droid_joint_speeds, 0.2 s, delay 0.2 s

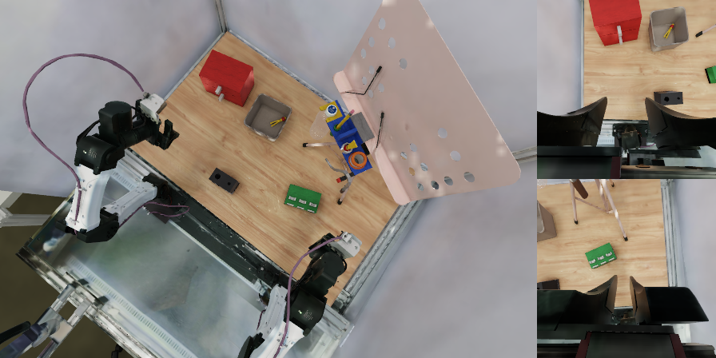R joints 4 51 72 -59 6 5, 232 -304 280, 78 -5 -63, -7 -100 0, 23. L joints 12 51 76 -66 9 8, 214 329 290, 75 0 -66, 0 -100 0, 74. Camera 170 -107 1087, 13 8 -99, 60 -80 1

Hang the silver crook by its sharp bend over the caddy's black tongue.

[-0.21, 0.04, 0.07, -0.15, -0.20, -0.21, 0.76, 0.00, 0.00, 0.00, 0.00, 0.00, 0.00, 0.17]
